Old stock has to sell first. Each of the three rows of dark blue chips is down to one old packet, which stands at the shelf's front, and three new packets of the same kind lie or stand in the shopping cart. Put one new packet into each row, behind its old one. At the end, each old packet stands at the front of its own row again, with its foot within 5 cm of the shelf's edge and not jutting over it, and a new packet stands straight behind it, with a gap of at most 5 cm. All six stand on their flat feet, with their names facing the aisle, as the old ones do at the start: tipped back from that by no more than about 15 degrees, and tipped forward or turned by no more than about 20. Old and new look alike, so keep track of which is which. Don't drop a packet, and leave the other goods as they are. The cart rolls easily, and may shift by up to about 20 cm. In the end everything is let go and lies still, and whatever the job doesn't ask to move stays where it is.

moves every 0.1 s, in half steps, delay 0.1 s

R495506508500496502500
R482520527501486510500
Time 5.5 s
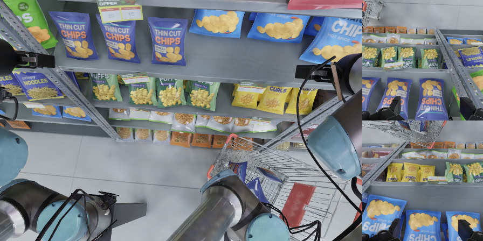C572 R583630316507587550400502510088 L416635328504589545400501507087

R458540559503470520500
R428564591506452534500
R396584620509436545500
R366596640516424557500
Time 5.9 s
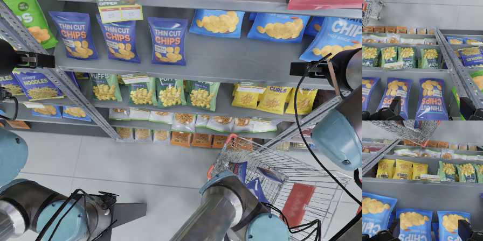C572 R579634322495586551400495499088 L416635328504589545400501507087

R340602650521418567500
R320602649527418574500
R312596644532424580500
R313588632534432582500
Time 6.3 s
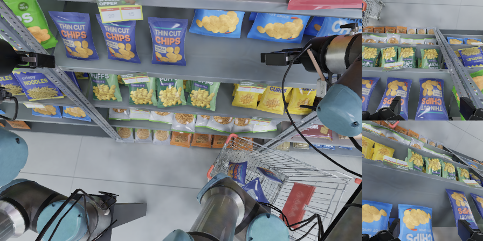C572 R561646340457576549411471465088 L416635328504589545400501507087

R322578617534444580500
R341570602533456576500
R364560586529468568500
R391550568524478556500
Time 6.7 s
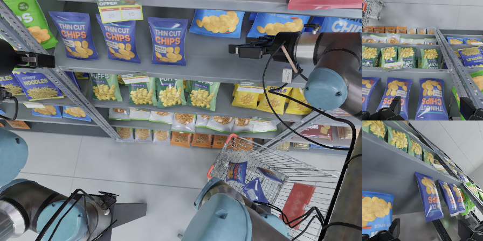C572 R539656355423549542436452440088 L416635328504589545400501507087

R421538550517486541500
R450524532512492525500
R471514518507496516500
R487508509503498508500
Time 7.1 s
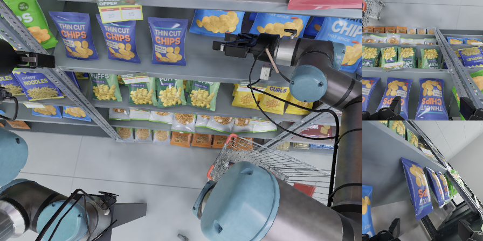C572 R529661361413530539451447431088 L416635328504589545400501507087

R492504505
R496502502
hold
hold
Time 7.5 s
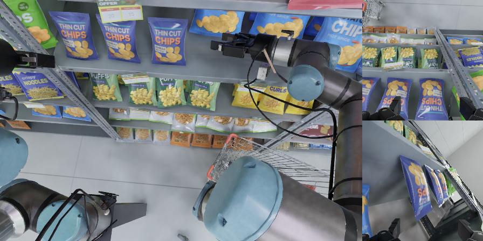C572 R528662362412527539452446431088 L416635328504589545400501507087

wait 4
R485498521512494497500
R449498568536478493500
R406500611559464490500
R390504620565460489500
R409506597552468492500
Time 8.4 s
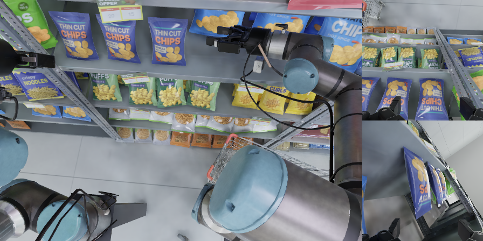C572 R522662369410525535457456421088 L416635328504589545400501507087

R434506563534480496500
R462504535520490499500
R481502517510496499500
R492502507
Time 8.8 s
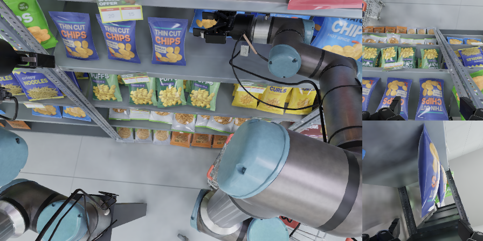C572 R513662378407521530465471411088 L416635328504589545400501507087

R496502502
hold
hold
hold
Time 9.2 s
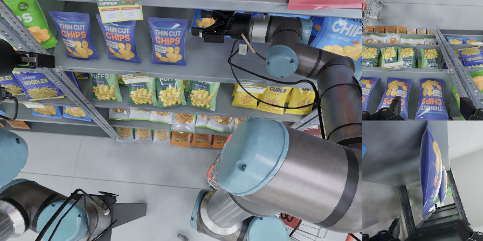C572 R513662379407521530465473410088 L416635328504589545400501507087

hold
hold
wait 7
R490506503498496498491
R482514503498492498491
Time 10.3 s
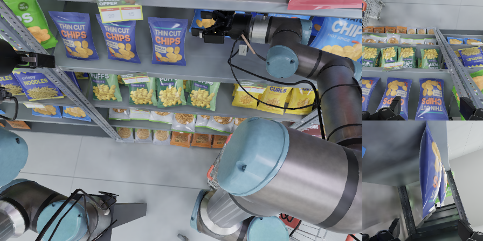C572 R513663379407521530465472410088 L416635328504589545400501507087

R472520504496490498491
R466528504496488498490
R462530505494486498488
R462530505494486498490
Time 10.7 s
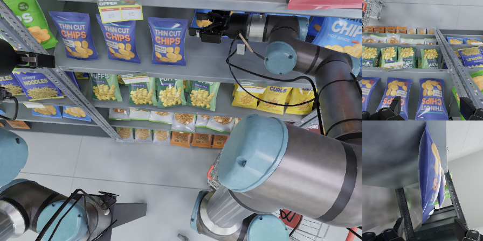C572 R510664379406522526468472410078 L416635328504589545400501507087

R462530503494486498481
R462530503496486498481
R464528503496488498490
R468526502496490498491
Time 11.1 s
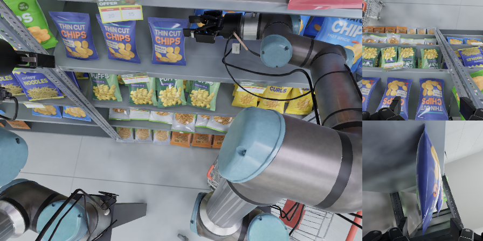C572 R506668379405523520473470409065 L416635328504589545400501507087

R472522502496490498489
R474520502496490498491
R476520502496492498491
R478518502496492498491
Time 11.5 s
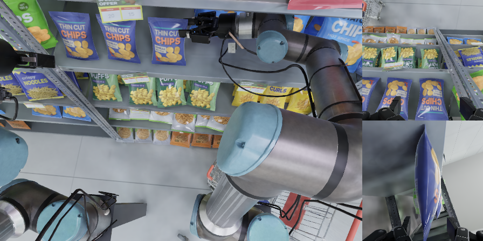C572 R503670380404524516477469408056 L416635328504589545400501507087

R478518504498494498500
R480516503498494500500
R484514503
R486510501498496500460
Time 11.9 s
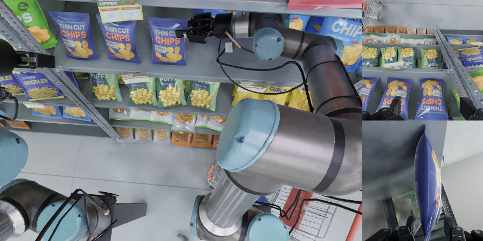C572 R500672380404525513479468408050 L416635328504589545400501507087

R488508501498496500460
R490506501498498500460
R492504501
R494502500500500500464
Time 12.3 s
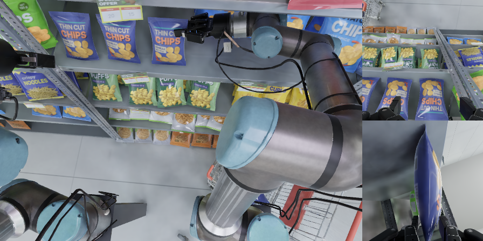C572 R499673380404525512480467408030 L416635328504589545400501507087

R496502500500500500475
R498502500500500500476
R498502500500500500477
R500490500504504502477
